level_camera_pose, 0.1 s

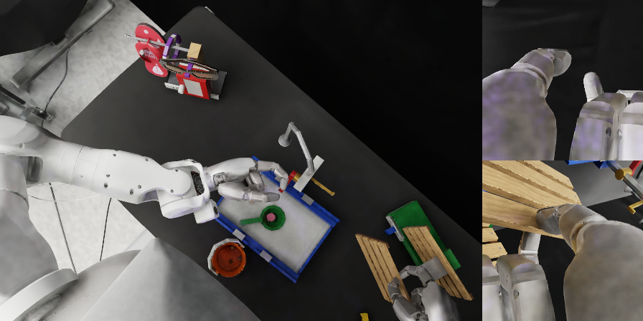R 338 816 -80, -33 85 41, -89 -13 -44, 3, tips -36 -93 189, -34 -102 189, -19 -80 96, 0 -82 92, 20 -87 81. L 79 734 94, 84 -17 -52, 52 51 68, 21, tips -42 85 194, -39 112 195, -17 78 100, 1 80 93, 21 83 84. Camera 998, 0 98 21, 100 0 0
R585704230467585541411487456003t500500500i500500500m500500500r500500500l500500500 L520684274584483448552551568021t500500500i500500500m500500500r500500500l500500500

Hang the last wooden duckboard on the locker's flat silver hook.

R587705229471588537411489457000t500501500 L520684274584483448552551568024
